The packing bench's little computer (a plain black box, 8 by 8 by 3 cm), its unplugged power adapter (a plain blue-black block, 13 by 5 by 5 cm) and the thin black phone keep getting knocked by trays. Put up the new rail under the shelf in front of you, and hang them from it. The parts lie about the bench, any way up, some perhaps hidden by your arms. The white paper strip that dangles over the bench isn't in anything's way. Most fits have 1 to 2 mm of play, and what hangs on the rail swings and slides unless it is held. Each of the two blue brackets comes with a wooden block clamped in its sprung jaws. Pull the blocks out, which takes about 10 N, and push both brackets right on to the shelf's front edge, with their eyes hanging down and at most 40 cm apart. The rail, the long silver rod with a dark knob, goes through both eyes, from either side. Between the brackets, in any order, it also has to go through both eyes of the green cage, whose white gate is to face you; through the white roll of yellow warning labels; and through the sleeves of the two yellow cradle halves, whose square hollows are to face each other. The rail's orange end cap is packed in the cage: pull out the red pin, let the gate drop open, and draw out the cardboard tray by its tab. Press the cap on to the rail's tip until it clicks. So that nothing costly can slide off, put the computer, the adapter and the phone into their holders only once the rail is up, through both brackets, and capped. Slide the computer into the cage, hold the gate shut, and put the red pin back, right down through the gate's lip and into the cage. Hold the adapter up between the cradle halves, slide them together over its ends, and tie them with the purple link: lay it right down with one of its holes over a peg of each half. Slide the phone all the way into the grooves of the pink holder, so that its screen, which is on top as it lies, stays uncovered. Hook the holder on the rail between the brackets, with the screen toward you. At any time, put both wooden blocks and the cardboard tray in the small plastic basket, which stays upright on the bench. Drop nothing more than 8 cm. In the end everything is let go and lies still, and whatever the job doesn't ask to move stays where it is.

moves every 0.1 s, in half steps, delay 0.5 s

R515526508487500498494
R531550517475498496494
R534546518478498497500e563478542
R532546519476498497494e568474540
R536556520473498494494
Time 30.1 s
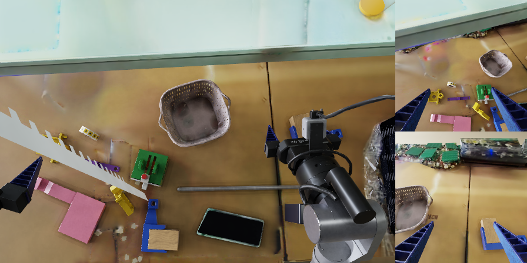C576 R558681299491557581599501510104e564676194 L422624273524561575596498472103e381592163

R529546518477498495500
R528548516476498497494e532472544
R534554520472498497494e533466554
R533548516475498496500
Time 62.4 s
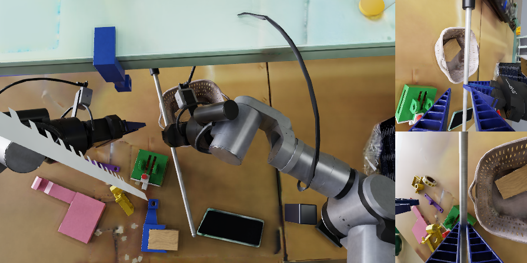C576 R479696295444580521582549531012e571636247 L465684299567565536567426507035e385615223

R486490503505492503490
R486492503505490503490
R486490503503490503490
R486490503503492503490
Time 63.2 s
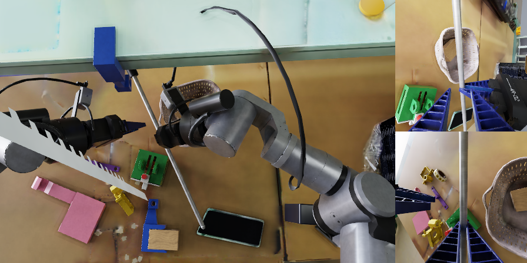C576 R474694295439578516574548547012e567635248 L465684299567565536567426507035e385615223

R496494501
R496494501
R496494501
R496496501
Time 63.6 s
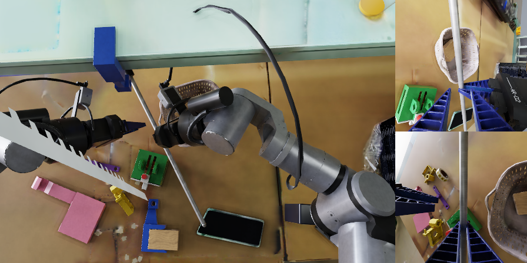C576 R473694295439578515572548550012e566635248 L465684299567565536567426507035e385615223

R498496501
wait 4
Le497528491
Le498556482
Le501568478
Le506568479
Le511568482
Le518566484
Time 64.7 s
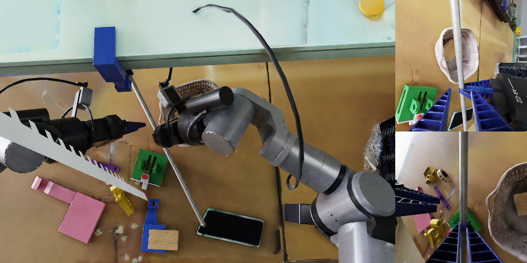C576 R472693295438577515572548550012e566635248 L465684299567565536567426507035e385616222

Le522564484
Le527564487
Le532562489
Le537558492
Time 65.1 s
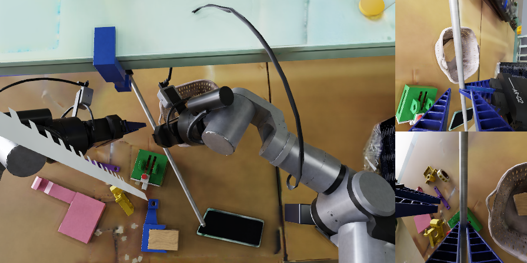C576 R472693295438577515572548550012e566635248 L465684299567565536568427506035e386629219

Le540556495
Le545552496
hold
hold
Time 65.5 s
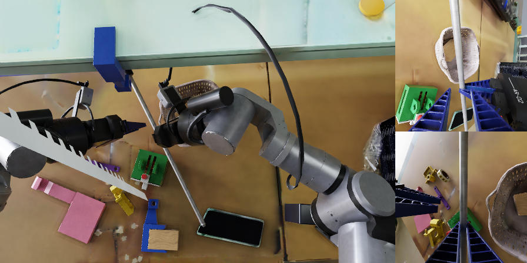C576 R472693295438577515572548550012e566635248 L465684299567565536568427506035e391643217

hold
hold
hold
hold
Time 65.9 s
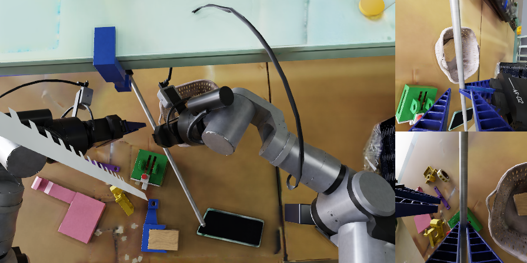C576 R472693295438577515572548550012e566635248 L465684299567565536567426507035e399654216

L520520508496498499500
L540540518491496499500
L534528512493498498500
L522516509
L523520511
L519514506499502498466
L507504502499502498466
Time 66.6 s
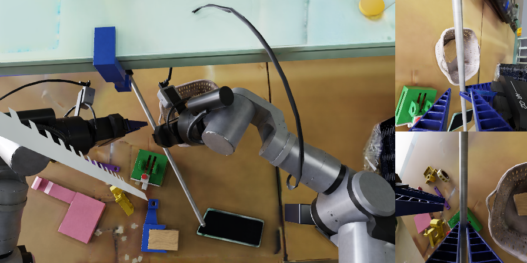C576 R472693295438577515572548550012e566635248 L467687300567565536567426509035e401655217

L503498501500500500480
L500502500500500500489
L500502500500500500489
L500502500500500500489
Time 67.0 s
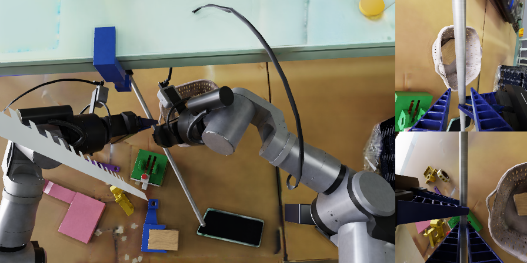C576 R472693295438577515572548550012e566635248 L472691302567566535566426511027e405657220

R500502500500500500523
R500502500500500500523
R502502499499500498517
R501504497 L503496501
R501506497 L503496501
R503508497 L503496501
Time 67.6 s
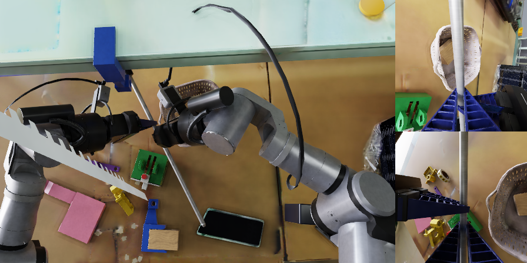C576 R472693295438577515572548550014e566635248 L473691302568565534566426511012e406657220

R504508499
R517492494
R527480493
R525476494
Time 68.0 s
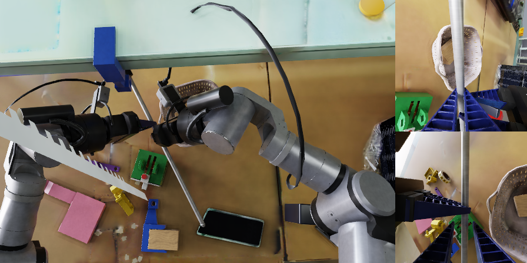C576 R472692295438577515572548550033e566635248 L472692302567565534566426511012e406657220

R515490493
R513492494
R515492495
R515492495
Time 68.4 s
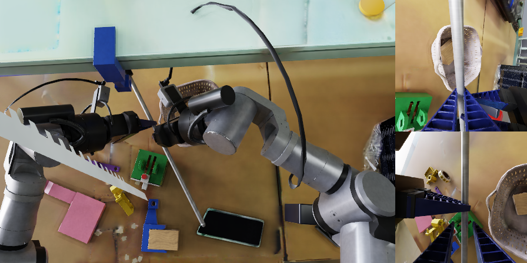C576 R473690295438577515572548550033e568634248 L472691302568565534566426511012e406657220

R511494494
R509496495
R509498497
R511498496
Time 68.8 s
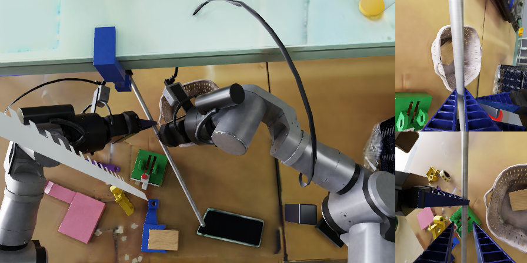C576 R476686294438577515572548550033e571632248 L472691302568565534566426511012e406657220

R511498496
R509498497
R507502496
R503504497
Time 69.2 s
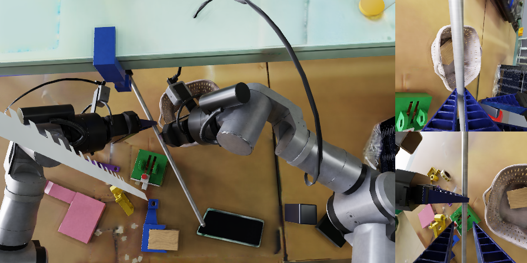C576 R478684294438577515572548550033e573631248 L472691302568565534566426511012e406657220

R503506497
R504506499
R504506499
R504506499
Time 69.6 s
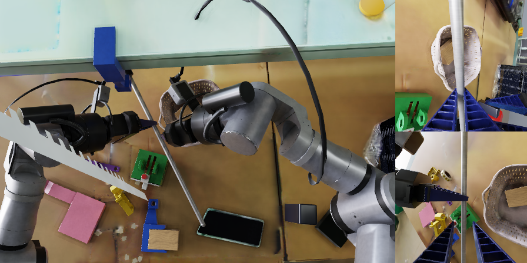C576 R479683294438577515572548550033e574631248 L472691302568565534566426511012e406657220

R504506499
R504506499
R501504497
R501504497
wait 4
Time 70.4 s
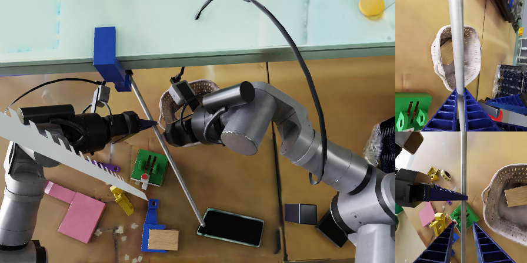C576 R480683294438577515572548550033e574631248 L472691302568565534566426511012e406657220

hold
R523492499508500506527 L470490499499492498490
R546480499515498514527 L443480500499482496490
R556472503518498515514 L425478502497478499490
R534480499512500511500 L453484499499488498490
R529482492514500510500 L451484499499488498490
R538480487517498513500 L439480499497482497490
R548480486519498513500 L425476502497480497490
R530486490513498508500 L451486499499488498490
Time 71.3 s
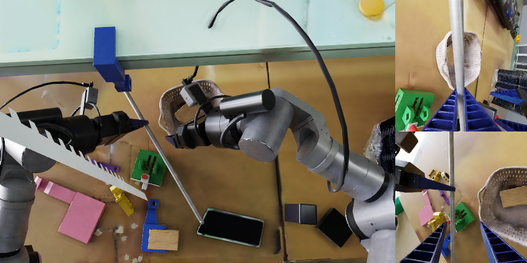C576 R486681294434572520569548554059e583632244 L465689302566564539564425517012e402656216

R527488487513498508500e534514457 L449486500499486498490
R534482482518500511500e544516443 L438480497499482496490
R544484481519502513500 L424476500499478496490
R527488487513500508500 L451484499499486498490
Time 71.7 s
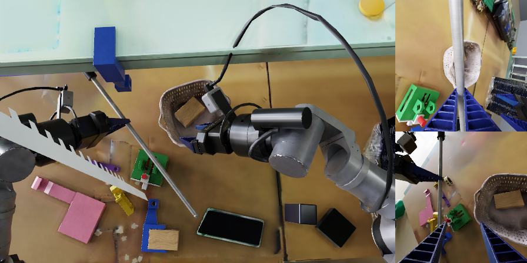C576 R494677292428564527565548560059e595634235 L454684302563563545559423525012e398655211

R527492491513504506500 L451484499499486498490
R532486494518506509500 L438478497499482496490
R538492494518508509500 L424476500499478496490
R524494496513506506500 L451484499499486498490
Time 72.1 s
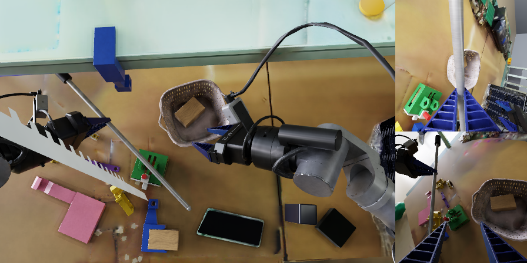C576 R501674289424555534561545566059e604636225 L443681302559562551554422533012e394653206

R524494496513508506500 L451484497501486497490
R530490501517512507500 L437478496501480496490
R535494499517514507500 L425474497499476496490
R521494499513508506500 L451482499499486498490
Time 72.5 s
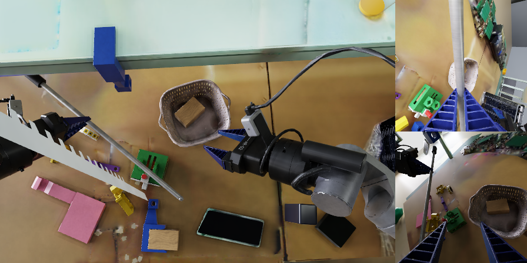C576 R508672287422546542560541568059e610636215 L432676302554561558547421539012e391652201

R508498499 L451482497501486497490
R503496501 L435480496501480496490
L423476498501476496490
L449484498501484497490
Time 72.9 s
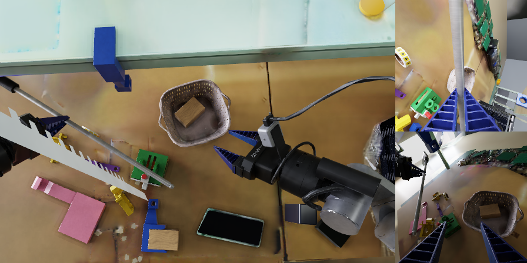C576 R514671287423537552564536568059e614636206 L420672301548560564539420545012e389650197

L450482502501484497490
L436476504501478496490
L425470508501474496490
L449482504501484497490
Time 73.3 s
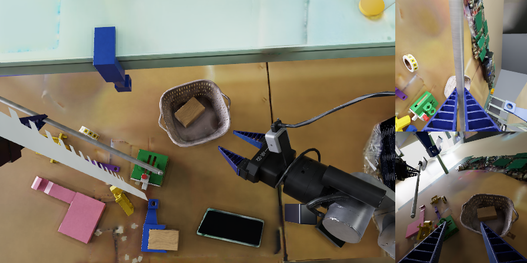C576 R516671287424534555564535568059e615636202 L411668301543558569532419549012e387649194

L453478511504484499490
L441472520503478495490
L436466523503478497490
L454476515503484497490
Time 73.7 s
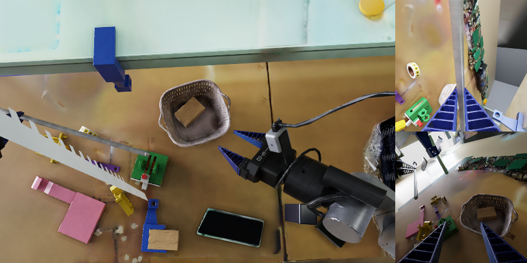C576 R516670287424534555564535568059e615636202 L398663302534556576521417552012e386647191

L463480515503486497490
L463482516503486497490
L467480515504488499490
L473484513502490499490
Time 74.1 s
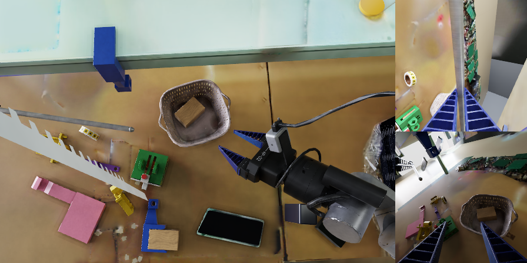C576 R516670287424533555564535568059e615636202 L388658305525554580511416553012e385646192

L476486510502492499490
L480490509
L483494506500494500490
L487494504
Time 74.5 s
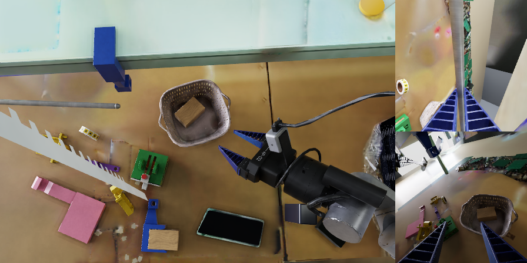C576 R516670287424533555564535568059e615636202 L381654308519552583504415552012e384644193

L489496504500496500490
L489494504
L487496504500496500490
L487496504
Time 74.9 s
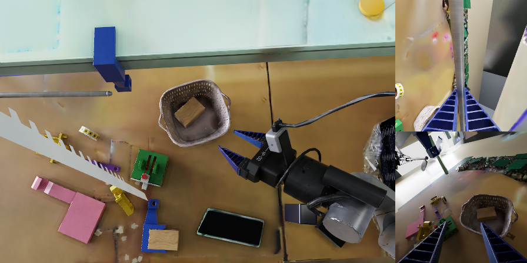C576 R516670287424533555564535568059e615636202 L377652310515550585500414551012e384643195

L491498503
L494498500
L496500499
L496500499
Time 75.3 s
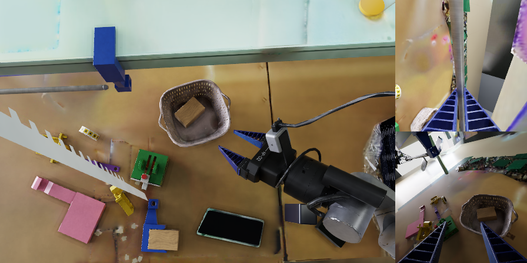C576 R516670287424533555564535568059e615636202 L376651311513550586499414551012e384643196

L496500499
L496500499
L496500499
L496502499
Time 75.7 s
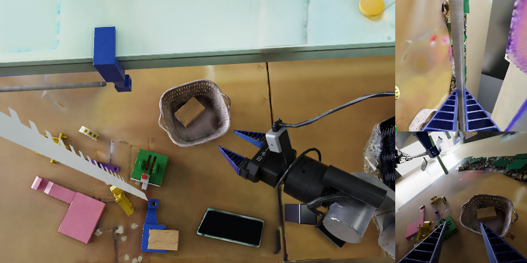C576 R516670287424533555564535568059e615636202 L375650312512550586498414550012e384642196

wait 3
L506502500
L513502502
L520502504502502499490
L520502504
L513502502
L506500500
L508500499
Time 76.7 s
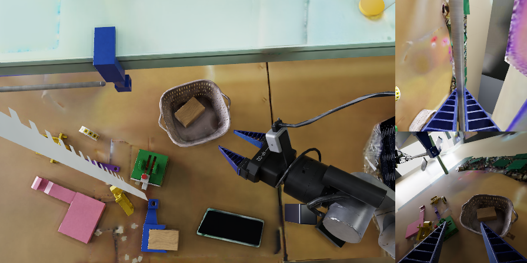C576 R516670287424533555564535568059e615636202 L375650312512550586498414551012e384642196

L515500501
L513500500
L511500501
L511500501
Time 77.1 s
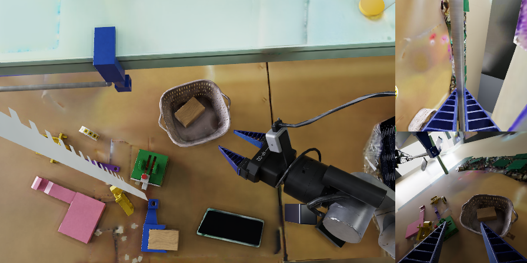C576 R516670287424533555564535568059e615636202 L377650312512550586499413550012e384643196

L513500500
L511500501
L511500501
L513500500
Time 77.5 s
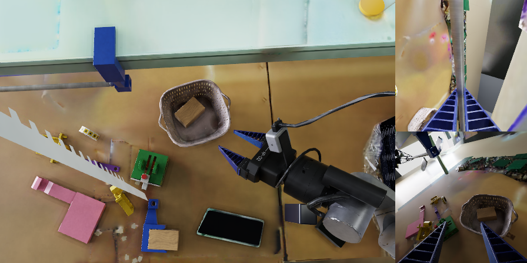C576 R516670287424533555564535568059e615636202 L379650312512550586498413550012e384644196

L511500501
L504500501
hold
hold
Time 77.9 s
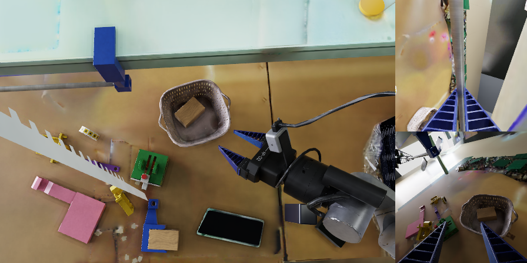C576 R516670287424533555564535568059e615636202 L381650312512550586498414550012e385644195

hold
L520500502
L537502503501502497490
L549500503
